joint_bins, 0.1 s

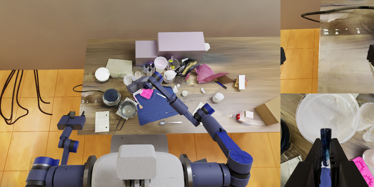R joints -47 94 44 -79 23 80 16, 570 29 141, 42 33 -84, 56 -83 -4, 7. L joints 108 89 -75 -128 16 61 -13, 371 418 111, 77 -1 -64, -2 -100 -1, 82. Camera 57 -12 1310, 35 0 -94, -2 -100 0

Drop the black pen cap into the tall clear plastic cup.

123 138 141 137 115 123 114 0 128 128 128 128 128 128 128 255
